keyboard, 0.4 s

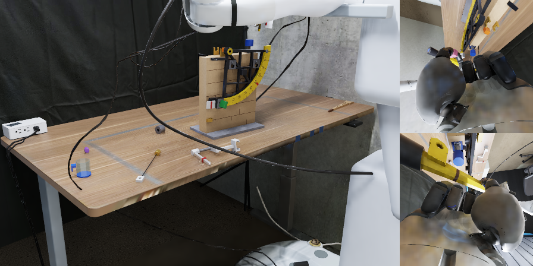R 220 82 1537, -14 91 -39, 99 14 -2, 18, tips -77 -150 221, -76 -177 223, -38 -138 130, -17 -140 127, 0 -149 119. L 172 58 1422, 28 96 -6, -7 9 99, 10, tips -51 160 215, -52 180 217, -22 149 125, -2 151 121, 15 158 110. Camera 496, 0 32 95, 100 0 0

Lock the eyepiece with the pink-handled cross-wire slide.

R> x18 thumb 0 -1 0 L> d4 x10
